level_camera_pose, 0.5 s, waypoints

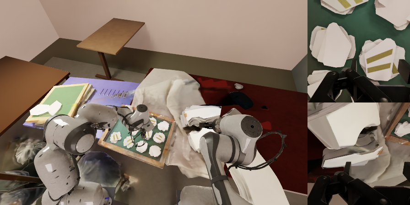R 314 693 385, 0 87 49, -100 -3 5, 89. L -79 1026 506, -1 100 1, 10 -1 100, 73. Camera 1094, 0 78 63, 100 1 0
R578673346500587549400497505089 L480757377499600501510499600073

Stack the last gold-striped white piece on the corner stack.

L482759378500600500508500600073
